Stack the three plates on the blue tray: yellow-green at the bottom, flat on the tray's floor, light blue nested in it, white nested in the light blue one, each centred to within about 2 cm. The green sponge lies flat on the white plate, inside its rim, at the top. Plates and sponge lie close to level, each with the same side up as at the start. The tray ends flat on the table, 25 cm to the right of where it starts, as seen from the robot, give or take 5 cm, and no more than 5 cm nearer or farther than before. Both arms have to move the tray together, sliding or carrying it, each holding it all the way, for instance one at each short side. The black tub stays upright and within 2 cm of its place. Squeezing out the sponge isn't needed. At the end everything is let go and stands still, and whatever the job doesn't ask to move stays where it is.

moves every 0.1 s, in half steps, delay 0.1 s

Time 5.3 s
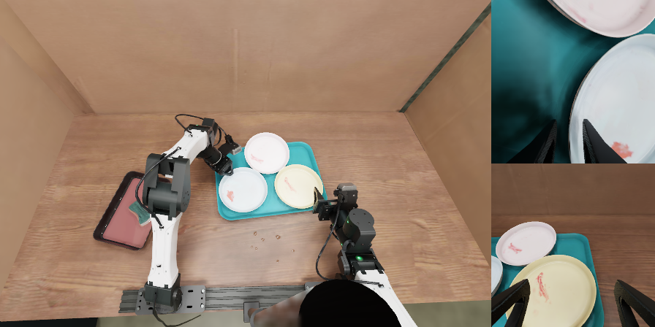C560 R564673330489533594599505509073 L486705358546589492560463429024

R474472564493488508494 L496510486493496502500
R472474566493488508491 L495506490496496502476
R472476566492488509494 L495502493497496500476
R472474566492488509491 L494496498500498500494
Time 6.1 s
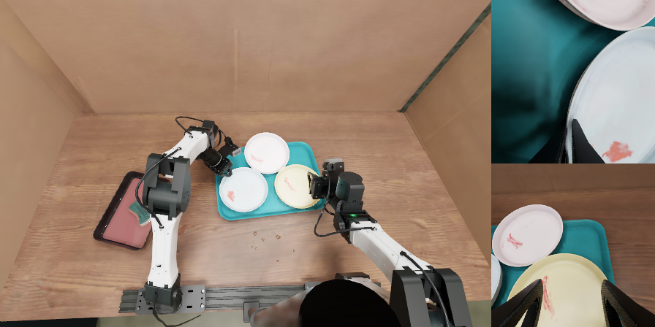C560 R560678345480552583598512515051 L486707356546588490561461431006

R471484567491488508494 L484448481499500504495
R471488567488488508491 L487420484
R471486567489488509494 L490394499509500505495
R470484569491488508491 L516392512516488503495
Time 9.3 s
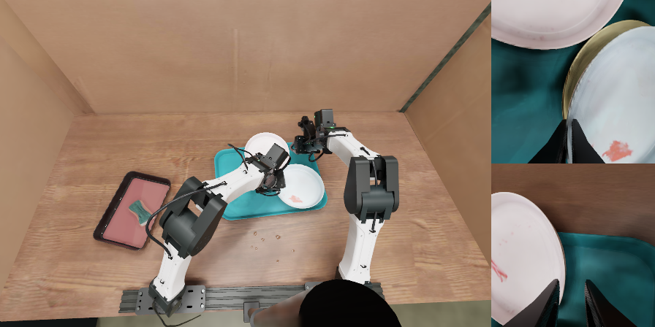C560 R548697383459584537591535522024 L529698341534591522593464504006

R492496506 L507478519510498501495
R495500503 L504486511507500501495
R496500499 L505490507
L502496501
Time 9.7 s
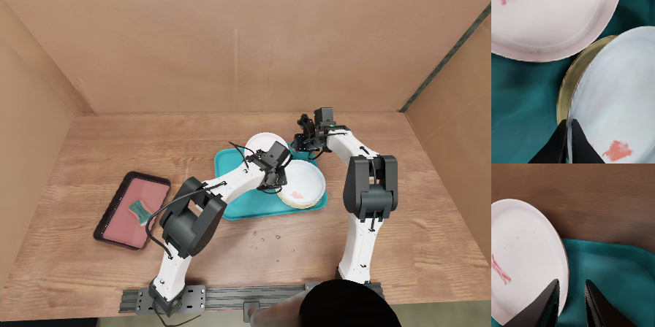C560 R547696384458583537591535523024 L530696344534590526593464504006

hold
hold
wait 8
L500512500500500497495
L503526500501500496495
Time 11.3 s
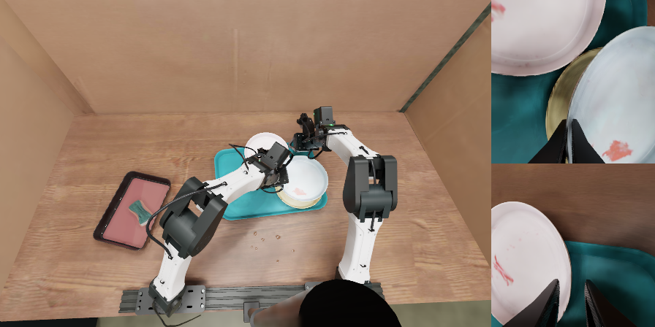C560 R546695385458582538590535524024 L533695347538587532591459501006

R476554503 L484546478489500506495
R481566494494502500500 L484542478489500506495
R490558487492504501500 L484542481489500506514
R499548483490506499500 L484542481489500506512
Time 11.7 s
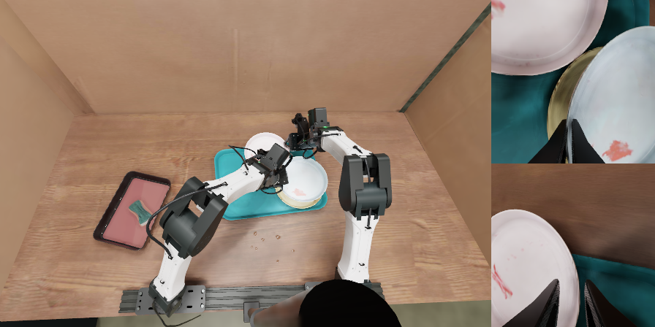C560 R542698388456580540589535528024 L533696346538587532591459501007

R505536485492506501500 L487536484490500505509
R506532487493506499500 L492524488493500505500
R506532487493504499500 L494512495
R507532485493504499500 L497506497
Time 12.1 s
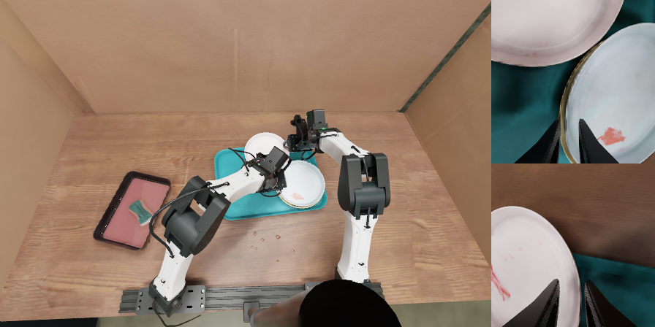C560 R542700387456581540589535527024 L531701344536589529592461503017

R506526490493504499500 L497504497
R505518494496504499500 L497504497
R504508498 L487480491
R504502501 L476458485
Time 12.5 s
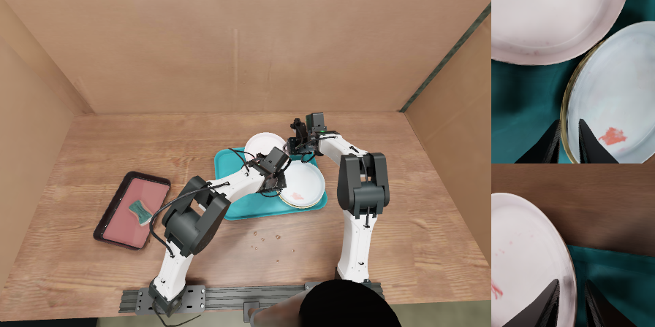C560 R542703385457582538590536525024 L531701344536589528593462503017

R504498501500500500476 L461436485502496501500
R503496500500500500476 L454410492507492498500
R504494498500500500494 L443404501510488498500
R504494498 L431414507510484501500
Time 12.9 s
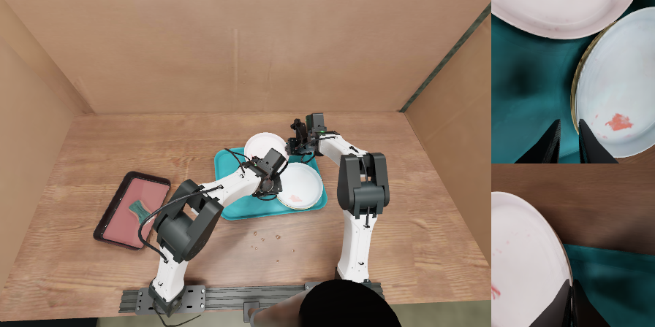C560 R542703385457582538590536524003 L525697338532592523594466505017

R504494498 L421430506509482502500
R504494498 L417440505509480505500
R497474510494500498498 L412446504509480505500
R487454521489500498498 L411450505510480506500
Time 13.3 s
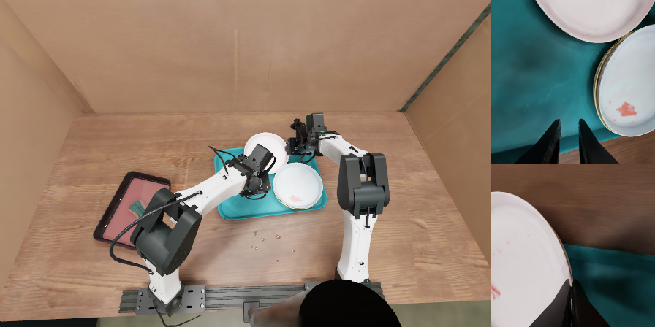C560 R542703385457582537590536524003 L513691336528593524594469512017

R488426526487500497498 L410456504510480506500
R485404529491498498498 L409462501509480508500
R498394514496496499498 L408468500509480508500
R511400502499494502498 L408470500509482508500
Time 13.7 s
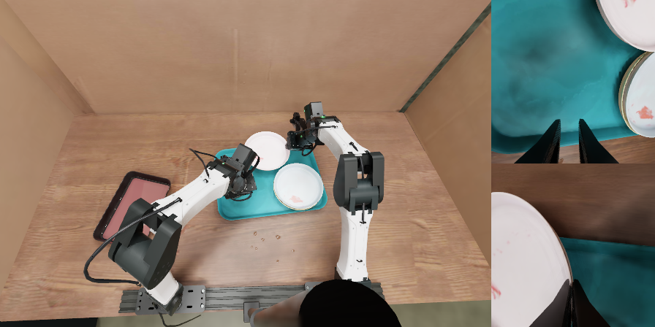C560 R542696385460588524591537518003 L499688334522594526594472521017

R530432478502492501498 L406472499509482508509
R541454464506488502498 L406472499509484511509
R554464449507488504498 L408474497509486511512
R557456446512486505498 L408474497509486511508
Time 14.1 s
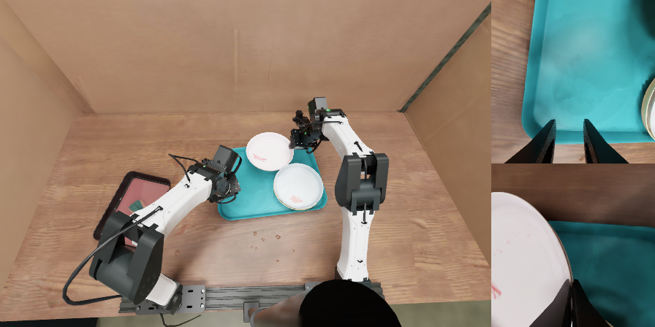C560 R547694377461591515592537517003 L484687332515595527592477532030

R552446449518484507498 L408476497508486512511
R546446450519482506498 L408478497508488512507
R546452447518482507498 L406478496510488513511
R546456447518482507498 L405480494508488512508
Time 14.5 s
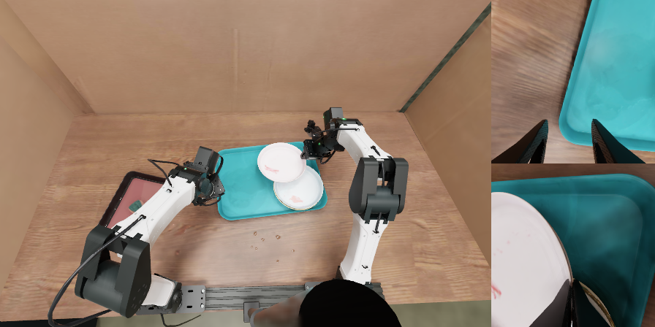C560 R556694368460591514591537520003 L472687330509596527590480539042

R546460447518482507498 L406478493508488512512
R546462447518482507498 L406480493507488514508
R543462450518482507498 L407480491507490514511
R542462451518482507498 L407482491508490515508
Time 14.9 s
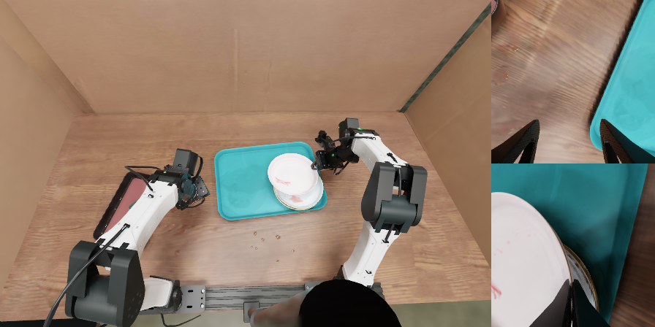C560 R565695357458590512589538525003 L457686328503596527587484547057

R525460471516484506498 L406482490507490516511
R506458490516488506498 L405482487505490515508
R494458500513490506498 L404482489505488515500
R490458499512492508498 L405484487504490517500
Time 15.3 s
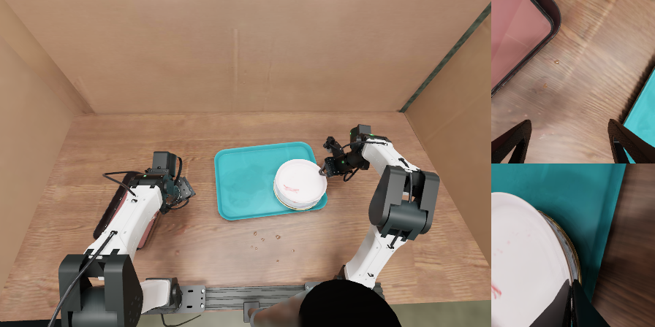C560 R570695353458590513588537530003 L443686326497596527583488554070

R490458502512494508498 L407490486504490517500
R492458503512496508498 L407494486504490517500
R493464502509496505498 L408498487504490517500
R496478502506498502498 L408500490504490517500
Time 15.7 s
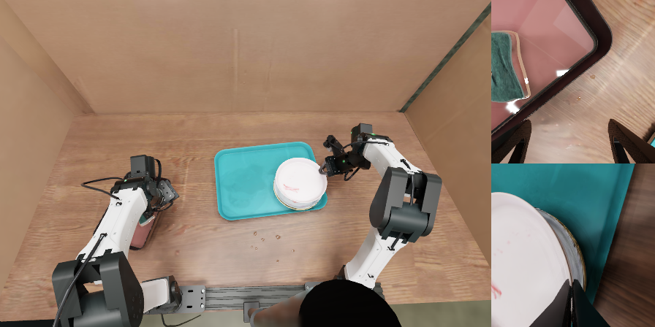C560 R569692353456588515586538533003 L429688323491596525579492561070

R499492502 L436498492503494515500
L444508491501494514500
L447514494500494513500
L443516490498492511500
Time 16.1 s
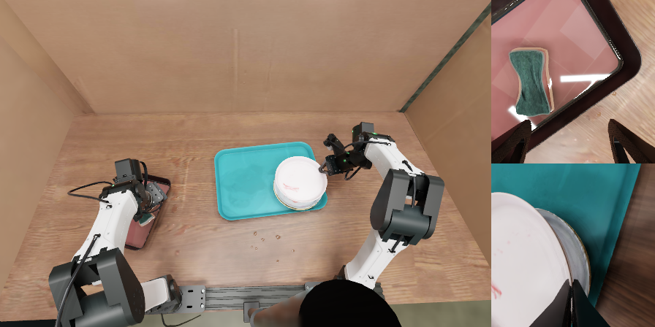C560 R569690353455588516586538535003 L420689322485595526576494565070

L455510491498496511500
L463506494501496511500
L467506495501496511500
L466508494499496510500
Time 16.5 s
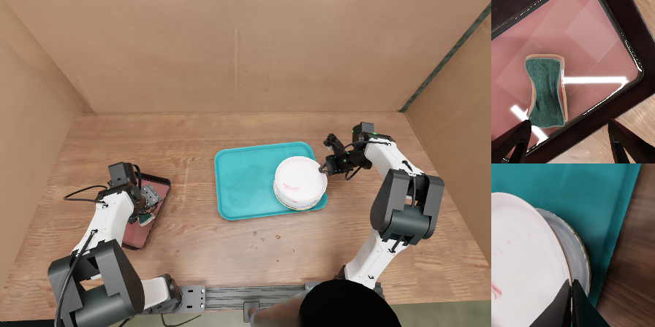C560 R569690353455588516586538535003 L414692321482595525574497567070

L468508494499496510500
L470504495499496510500
L470504495501496508500
L470504495501496508500
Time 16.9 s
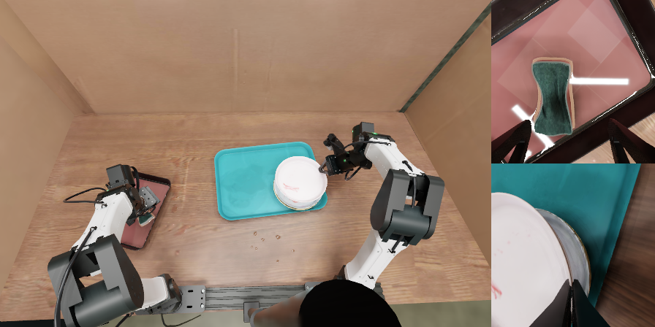C560 R569690353455588516586538535003 L412695320481595524573498568070

L473502495501496508500
L479498497501498508500
L481494497501498508500
L483494498501498508500
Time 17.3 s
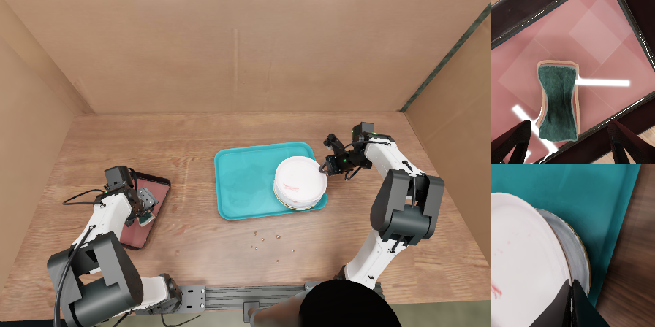C560 R569690353455588516586538535003 L411696320480595524572498569070

L483494498499498507500
L483494498499498507500
L486494501500498506500
L490492502
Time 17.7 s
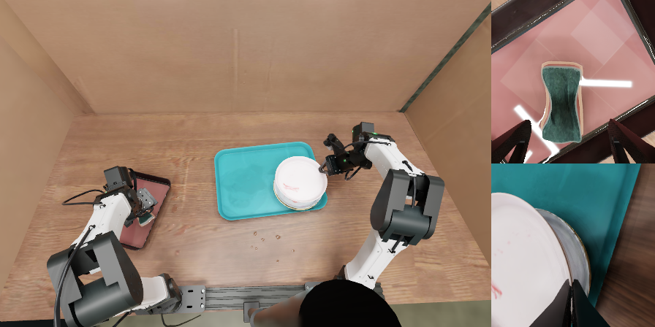C560 R569690353455588516586538535003 L410696319478595523572500569070

L495494503
L496494505
L497494503
L499494504
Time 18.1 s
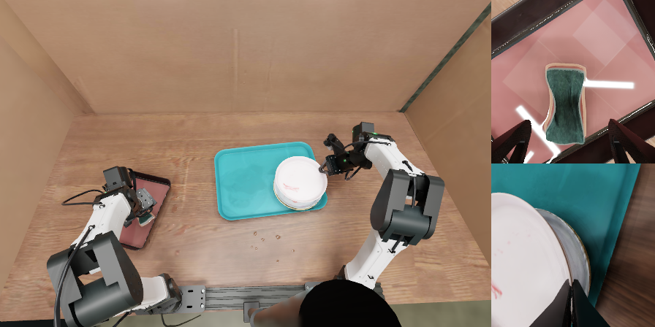C560 R569690353455588516586538535003 L409696319477595522572501570070

L499494504
L499494504
L499494504
L499494504
L499494504
L499494504
L499494504
L499496504
L499496504
L500496503
L500496503
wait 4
R503516500499500502507 L492506503
R503532500496500505500 L484510507500498500500
R503542497495500506500 L479514509
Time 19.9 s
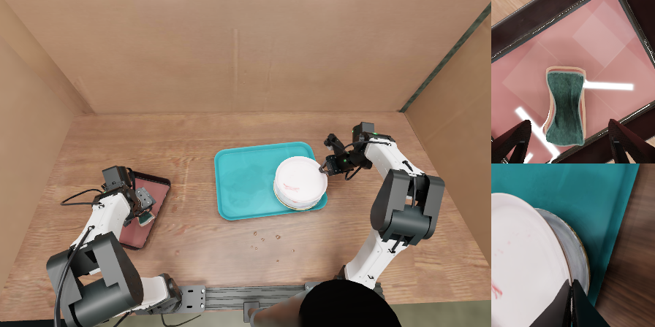C560 R569690353455588516586538534003 L407694320475594524571500570070

R498548499496498507500 L485522505497498497500
R494546498495498506500 L493542499495498496500
R491540495493498508500 L498558499495500496500
R491532498495496506500 L506570490493500496500
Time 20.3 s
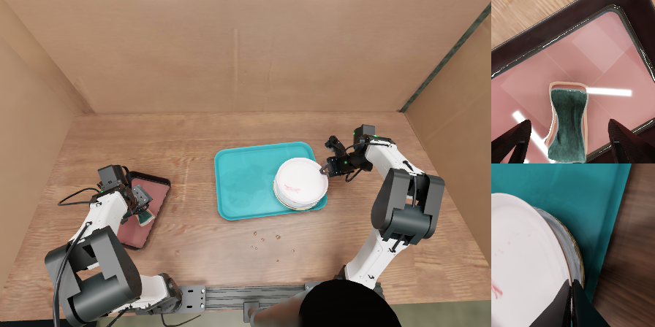C560 R570693353455588516586538533003 L404696323473593527570499571070

R490528499496496507500 L514580475488502492500
R492528501496496507514 L517574467484502491495
R492528501496496507514 L518560470485502493495
R494524498496498505508 L516546472488502492493
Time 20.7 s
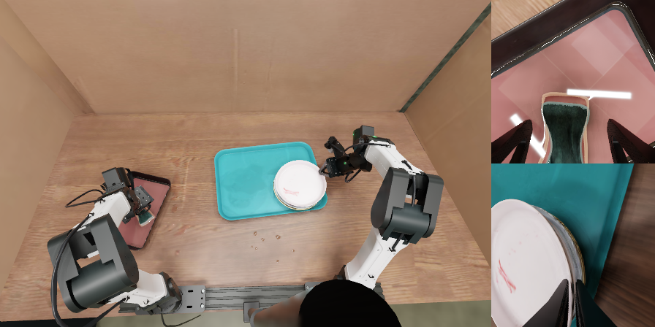C560 R570694352454587515586540533012 L403702325473592527570499571067

R497512500 L516540472490502494493
R498504499 L516538472488502492493
L516536472488502492493
L516536472488502492493
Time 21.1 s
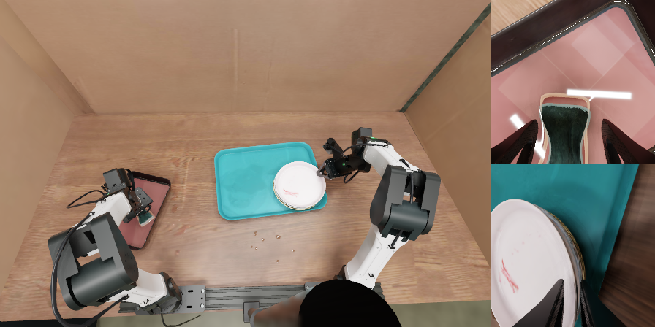C560 R569696352452587514585541534016 L403703325473592528570499571057

L516536472488502492493
L512528476490500494493
L509516487494500498493
L505506494498500499493
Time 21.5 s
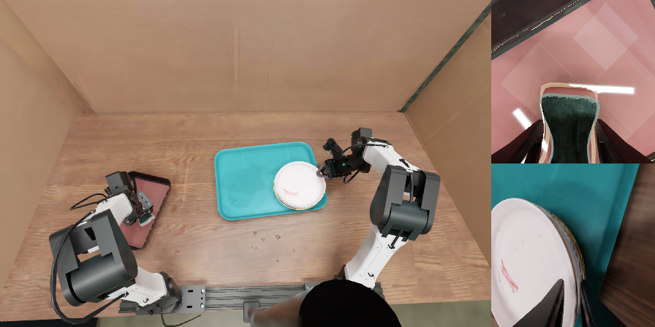C560 R569696352452587514585541534016 L404706322475594523570501571046

L504504495498500499493
L501502498500500500493
L501500498500500500493
L501500498500500500493
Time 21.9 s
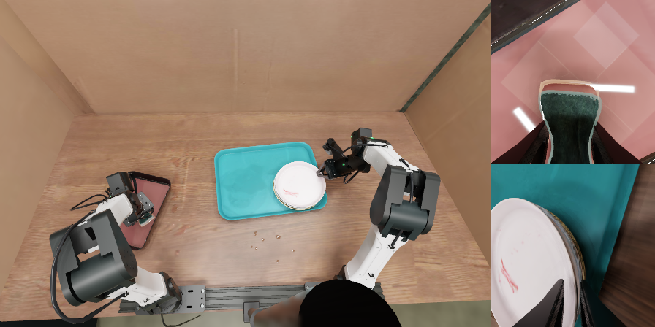C560 R569696352452587514585541534016 L405707321476594523570501571036

L500500500500500500493
L500500500500500500493
L500500500500500500495
L500500500500500500495
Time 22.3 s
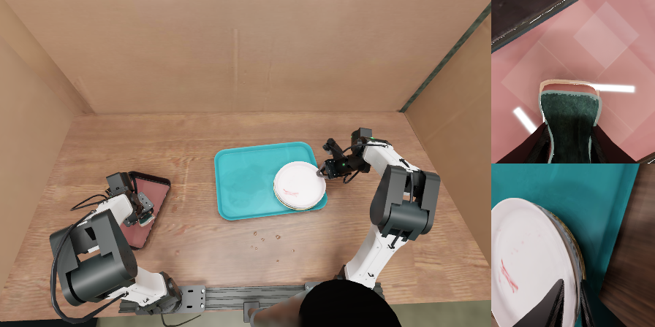C560 R569696352452587514585541534016 L405707321476594523570501571033

R514480499502502501500 L500500500500500500507
R525460498503504503500
R534454513512516508500
R535448536524526512500
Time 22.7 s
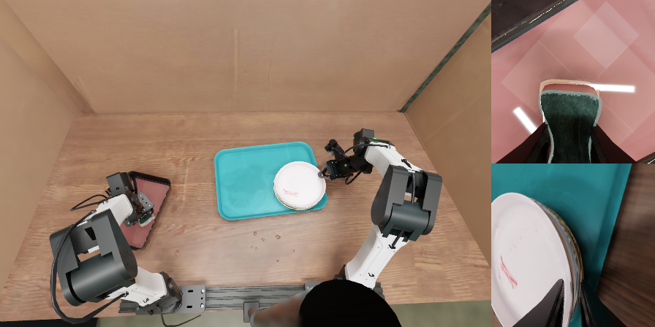C560 R572696351451586514585543530016 L405707321476594523570501571033

R526450546531534516500
R519456540527538521500
R516462537523540522505
R517466536522542524505
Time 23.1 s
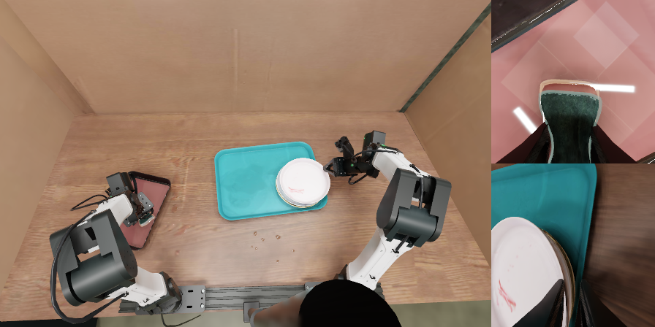C560 R576695359450578536586544524018 L405707321476594523570501571033

R518464534520542525500 L500474500
R519464533518542526500 L500450500
R514466520510532519500 L498420506
R508466507502520513500 L489400522509500505500
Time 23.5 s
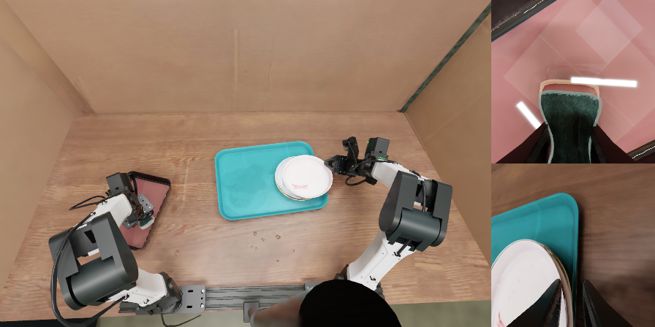C560 R578695364451569553586550514020 L407706317478596517570503571033

R503464503502510507500 L489384538516502509500
R503462505505506504500 L499384538516504509500
R503462505506504502500 L524402539515512507500
R503462505507504501500 L546418542516518506500
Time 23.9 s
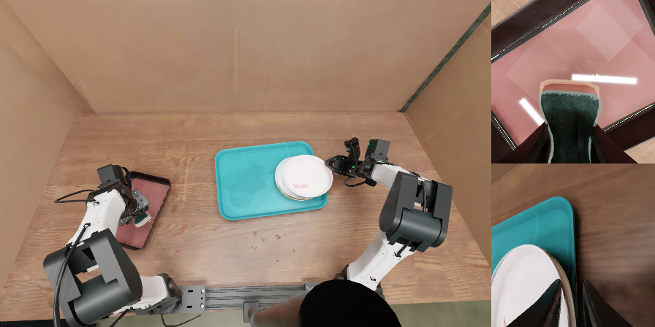C560 R579695364451569554584553508020 L408693317479596517571503570033

R503468505507502501500 L564440542515524505500
R503482503 L571452540513524503500
R500496500 L575460538513524503500
L578464532511522502500
